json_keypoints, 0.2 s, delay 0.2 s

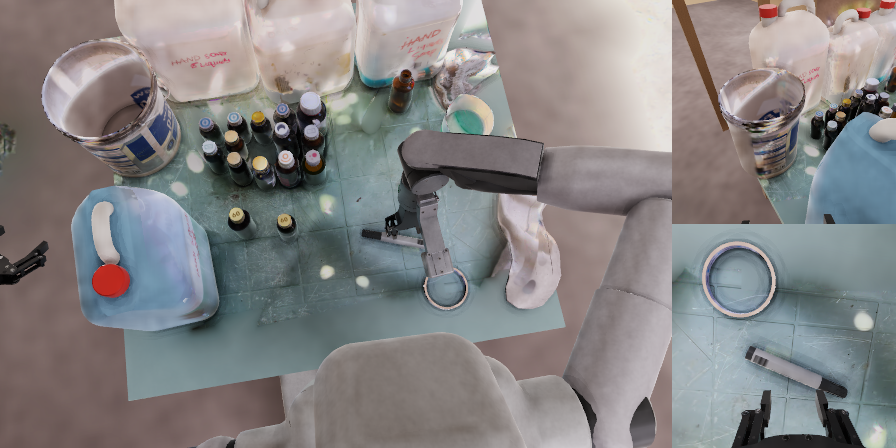R 325 -112 98, -15 0 -99, -6 100 1, 42. L 364 527 301, 71 -40 -58, -50 -87 -2, 70. Camera 121 63 1099, 23 -4 -97, -16 -99 0
{"right": {"points": [343.0, -111.7, 216.4, 326.3, -142.7, 97.5, 322.7, -80.4, 98.1]}, "left": {"points": [279.3, 574.5, 371.0, 341.8, 487.9, 300.0, 386.9, 566.3, 301.8]}}

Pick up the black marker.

{"right": {"points": [335.9, -112.0, 209.4, 336.2, -147.0, 90.4, 306.0, -92.5, 90.6]}}
